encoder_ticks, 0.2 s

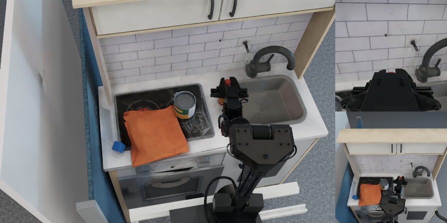R joints -15 -1 60 -2 -47 3, 316 -82 107, 95 -24 -18, -24 -97 1, 16. Camera -186 214 886, 50 -13 -86, -24 -97 0
1879,2037,2731,2029,1509,2085,16

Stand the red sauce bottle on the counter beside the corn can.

1923,2067,2748,2060,1465,2066,9
